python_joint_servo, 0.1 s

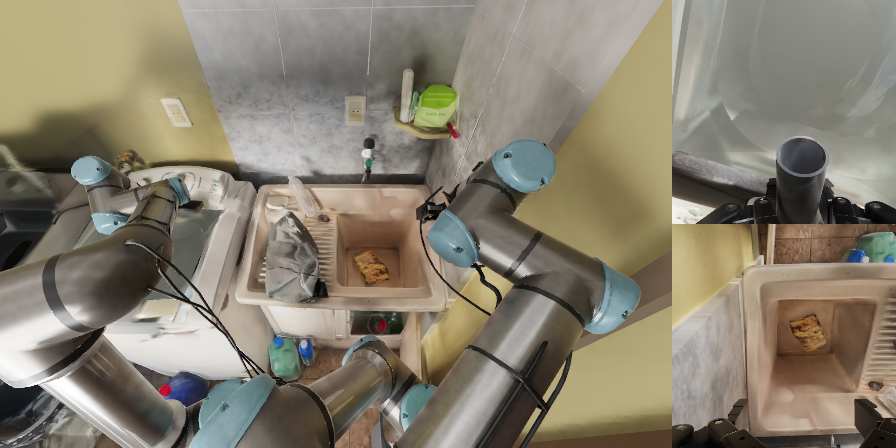R joints 45 -126 111 -95 -69 -41, 379 -265 854, 46 3 -89, 0 100 4, 88. L joints 118 -70 92 -137 -95 8, 573 641 676, 42 12 -90, -33 94 -3, 36. Camera -75 -32 1354, 66 4 -75, 4 -100 -2
right.servo_j([0.792, -2.192, 1.940, -1.655, -1.213, -0.708])
right.gripper.move(0.088)
left.servo_j([2.063, -1.230, 1.607, -2.384, -1.666, 0.131])
left.gripper.move(0.036)

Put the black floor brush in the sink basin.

left.servo_j([1.969, -1.354, 1.689, -2.342, -1.691, 0.187])
left.gripper.move(0.000)
